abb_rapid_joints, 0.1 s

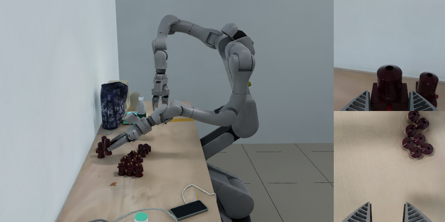R joints 43 -24 -116 -110 112 -61 -6, 393 1 179, 3 13 -99, 97 -26 0, 41. L joints 70 -1 5 -107 -7 46 15, 677 210 90, 87 8 -49, 9 -100 0, 49. Camera 552 1782 853, -10 -93 -34, -99 11 0
T_ROB_R: MoveAbsJ [43.2,-24.2,-115.7,-110.5,112.3,-61.1,-6.4], vmax, fine, tool0;
T_ROB_R: g_MoveTo 41.2;
T_ROB_L: MoveAbsJ [70.0,-0.6,5.4,-107.0,-7.0,45.7,14.9], vmax, fine, tool0;
T_ROB_L: g_MoveTo 49.2;

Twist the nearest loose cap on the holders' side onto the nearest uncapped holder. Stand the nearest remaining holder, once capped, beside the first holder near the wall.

T_ROB_R: MoveAbsJ [43.2,-24.2,-115.8,-110.6,112.3,-61.1,-6.5], vmax, fine, tool0;
T_ROB_R: g_MoveTo 41.7;
T_ROB_L: MoveAbsJ [64.2,-1.8,4.5,-93.9,-6.4,37.8,15.7], vmax, fine, tool0;
T_ROB_L: g_MoveTo 20.2;
